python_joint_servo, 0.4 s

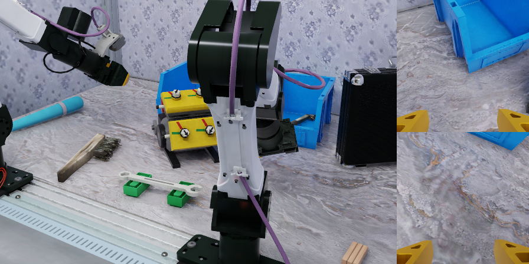R joints 16 67 24 0 3 -16, 300 -225 73, 70 16 -69, 42 -88 23, 47. L joints -4 76 38 6 12 10, 382 253 139, 80 -25 -54, -31 -95 -4, 51. Camera -575 -594 513, 78 49 -39, 53 -85 -1
right.servo_j([0.278, 1.172, 0.420, -0.006, 0.044, -0.277])
right.gripper.move(0.047)
left.servo_j([-0.072, 1.329, 0.657, 0.097, 0.210, 0.181])
left.gripper.move(0.051)

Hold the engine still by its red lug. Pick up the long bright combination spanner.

right.servo_j([0.745, 1.234, 0.743, -0.714, 0.151, -0.407])
right.gripper.move(0.046)
left.servo_j([-0.159, 1.403, 0.923, -0.332, 0.456, 0.434])
left.gripper.move(0.045)
